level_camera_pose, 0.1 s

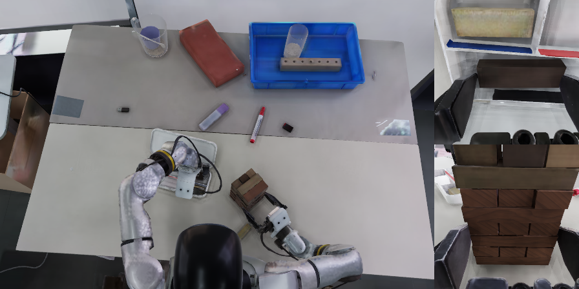R 103 1050 241, -63 15 76, 77 2 64, 70. L -80 1068 335, 2 99 10, -98 1 19, 69. Camera 1086, 0 93 37, 100 0 0
R526763310437515576577502564070 L480767334502599510402501519069

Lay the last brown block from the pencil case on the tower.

R526763310437515576577501564057 L481764332502600509402501518057
